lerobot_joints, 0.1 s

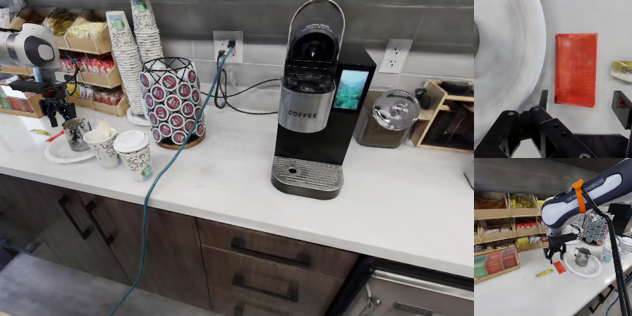R joints 24 60 1 -61 4 108 21, 636 322 26, -25 -1 -97, -4 100 0, 70. Camera 78 -567 478, 76 24 -61, 29 -96 0
{"j1.pos": 24.0, "j2.pos": 59.8, "j3.pos": 1.5, "j4.pos": -60.6, "j5.pos": 3.7, "j6.pos": 108.2, "j7.pos": 20.6, "grip.pos": 79}

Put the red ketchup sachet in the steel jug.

{"j1.pos": 24.1, "j2.pos": 61.9, "j3.pos": 1.4, "j4.pos": -59.2, "j5.pos": 3.8, "j6.pos": 109.1, "j7.pos": 21.0, "grip.pos": 79}
